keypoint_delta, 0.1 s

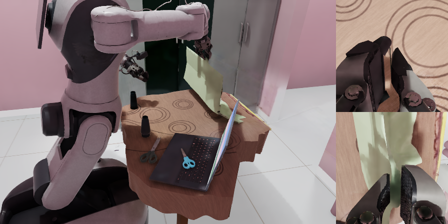R 200 447 1306, 25 93 26, 92 -32 25, 8. L -125 582 1330, 77 55 -32, -41 4 -91, 0. Camera 754, 0 51 86, 100 0 0

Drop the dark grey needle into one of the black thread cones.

R500500500508498502492503498 L465511517512484503507484495
